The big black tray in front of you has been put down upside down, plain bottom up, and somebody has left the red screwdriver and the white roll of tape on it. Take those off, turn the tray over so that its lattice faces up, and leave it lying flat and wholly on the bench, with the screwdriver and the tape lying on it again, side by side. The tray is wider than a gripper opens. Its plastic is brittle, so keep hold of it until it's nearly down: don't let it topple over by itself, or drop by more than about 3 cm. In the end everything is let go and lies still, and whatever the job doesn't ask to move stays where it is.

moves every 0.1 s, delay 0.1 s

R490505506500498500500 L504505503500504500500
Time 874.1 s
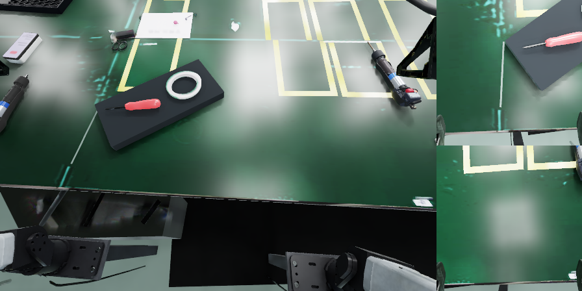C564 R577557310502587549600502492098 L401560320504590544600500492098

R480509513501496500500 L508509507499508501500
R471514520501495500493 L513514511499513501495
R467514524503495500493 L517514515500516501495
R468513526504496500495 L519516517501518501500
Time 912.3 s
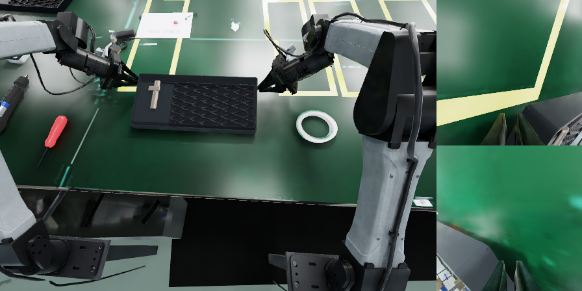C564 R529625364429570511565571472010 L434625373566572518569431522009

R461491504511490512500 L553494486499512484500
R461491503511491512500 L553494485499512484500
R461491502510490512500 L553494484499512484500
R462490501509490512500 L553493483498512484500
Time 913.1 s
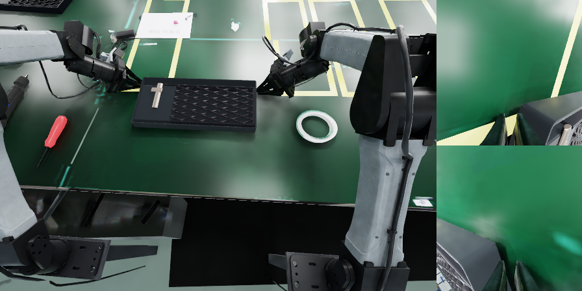C564 R529630366429569515565572476009 L434631375566572521569430520009

R461493496506490511500 L553493480496512484500
R461492494505490511500 L553493479495512484500
R461492494505490511500 L553493479495512484500
R461493494504490511500 L553493478495512484500
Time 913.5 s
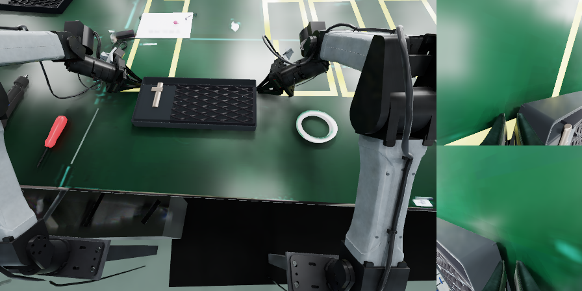C564 R529630367429568516565573478009 L434631376566572521569430519009

R461493493504490511500 L553493478495512484500
R461493493504490511500 L553493478495512484500
R461492493504490511500 L553493478495512485500
R461493493504490511500 L553493478495512485500
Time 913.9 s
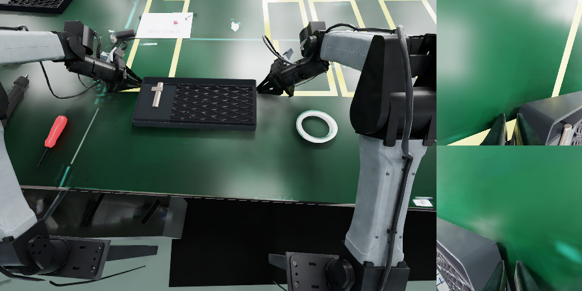C564 R529630367429568516565573478009 L434631376567571522569430519009

R475497497504493506500 L539497484496509489500
R489502502504496502500 L525501490497506494500
R491503502504497501500 L523502491497505495500
R504499504504499498500 L510498494498503497500
R518496506504501496500 L496495498498501500500
R519496506504501495500 L495494498
R519485505504501492500 L492480499500502505500
R519474504504500489500 L490468500502503509500
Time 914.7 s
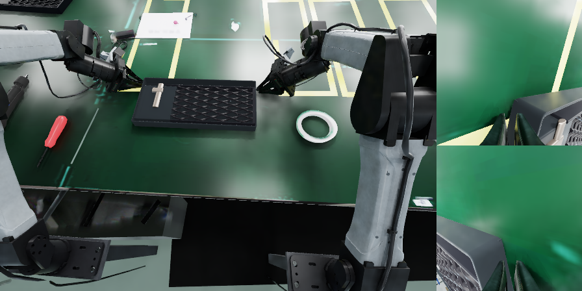C564 R530630367430569517566572479009 L434630376566572521569430518009

R521459500503500486500 L481456494503504515500
R523447497504499483500 L472444488505505519500
R528448488504499482507 L465449477506505519511
R532452481505499482507 L461457471506505518511
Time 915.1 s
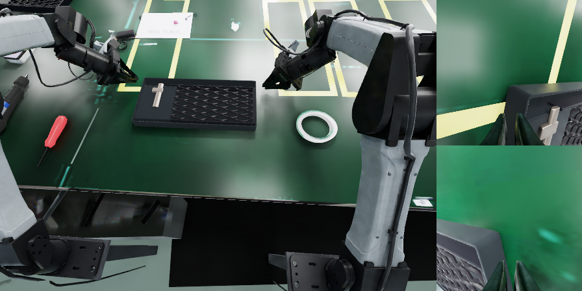C564 R535624368438577516574564478010 L430622375558579520578439513012

R535459476504500482505 L456472466505504516506
R529472480503500486500 L465487472501502512500
R530480478502500486510 L467492471501503512511
R532484475502499486510 L468489471503503512511
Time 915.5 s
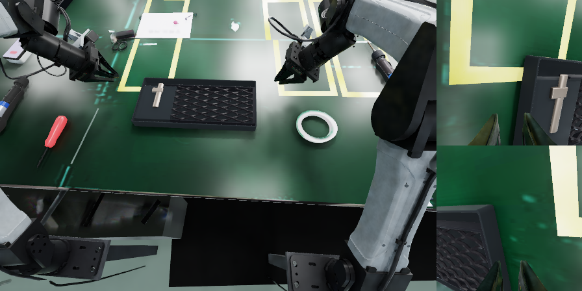C564 R542616363450585517582553479017 L419615368547585522586450508022

R536482471503499485505 L464485466504504513506
R530478480505499488500 L470481477505503511500
R530476480506499487510 L468481478506503511511
R530478479506498486510 L468485474505504512511
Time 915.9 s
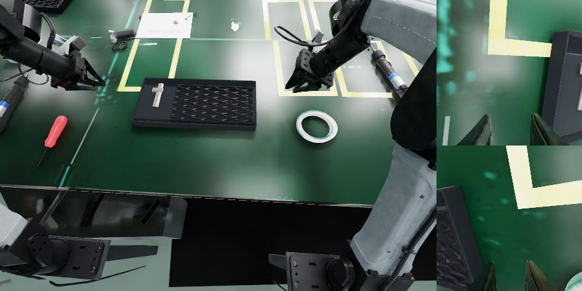C564 R550615355459590515587543478025 L410614360539589523591459504032

R534480473504499485506 L464487467504504513506
R529480481505499487500 L470485476504502511500
R530480481505499487510 L470484477505503511510
R531481478504499486510 L469486474504504512510
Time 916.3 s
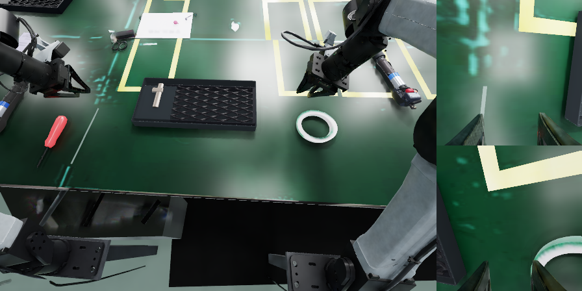C564 R557613348469594516592534479034 L401612352531592525595468500042

R535481472504499485506 L464487468504504513506
R529481479505499487500 L470487476504503511500
R530484479505499486508 L470488476504503511509
R529488480504498485507 L471491476504504512508
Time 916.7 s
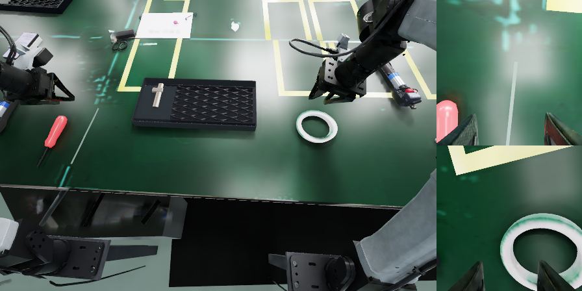C564 R564611341479597516595524479042 L392610344522594527597478497052

R531491477504499485500 L469494472504504512505
R530489482504499486500 L470492476504503512500
R526489487505499488500 L475494482505503511500
R521490491506499489500 L481496487505503510500
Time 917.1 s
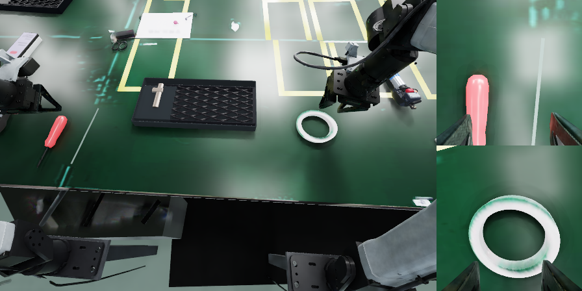C564 R571612335489598514597514480047 L384611337514595529599487494058

R518493491505499490500 L484498488504503508500
R516493493505499491500 L485497490503502507500
R515491496506499492500 L486495493504501507500
R514490496506500493500 L488495493503501506500
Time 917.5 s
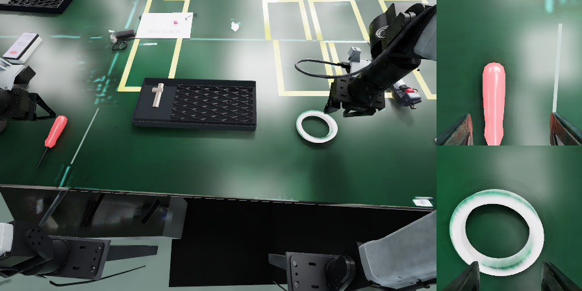C564 R574614332494599514598508481047 L380613334509595530599493491058

R514489496505500493500 L489494493503501505500
R513489496505500493500 L489494493503501505500
R513490496505500493500 L490495492503500505500
R511490496505500494500 L492494494503500504500
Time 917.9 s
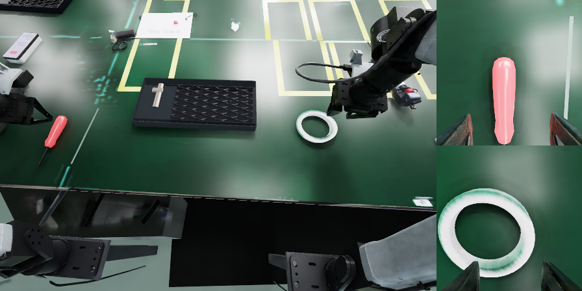C564 R575614331498599515598505481047 L377614332506595531599497489058

R510488498505500495500 L494492496502500503500
R509487500505500496500 L495491498502499503500
R508487500505500496500 L496492498502499502500
R508487499505500497500 L496491498
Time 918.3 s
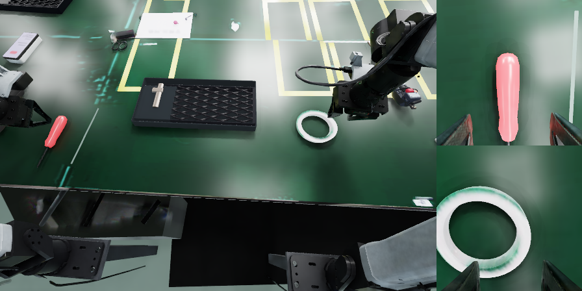C564 R576615330499599515598503481047 L376614331505595532599499488058

R507487499505500497500 L497492498
R507487499505500497500 L497492497
R506487499505500497500 L497492497
R506487499504500497500 L497492497
R506487499504500497500 L497492497
R506487499504500497500 L497492497
R506487499504500497500 L497492497
R506487499504500497500 L497492497
R506489499504500497500 L498493497
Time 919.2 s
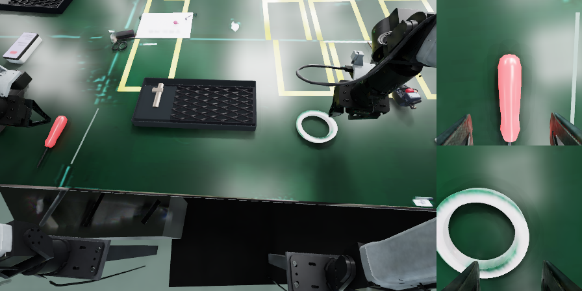C564 R577614330500599516598503481047 L376613331504594533599500489058

R505493498503500498500 L499496497
R503499498 L500500497
R501502499 L501502497
R501502500 L501502497
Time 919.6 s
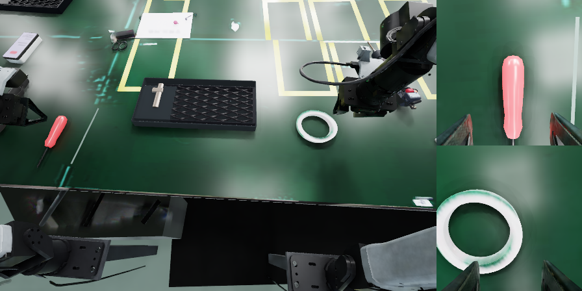C564 R578611330502598519598502481047 L375611331503594535599501489058

L501502497
L501501498
L501501498
L501501498
L501501498
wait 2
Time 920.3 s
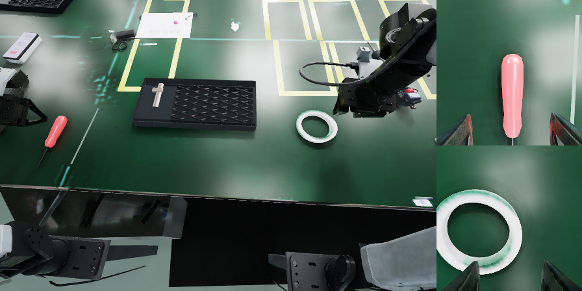C564 R578611330502598519598502482047 L375612331503594534599501489058

hold
R502511500 L501511501498500500500
R505523500499500500500 L503521502
R506533501 L503532504497501499500
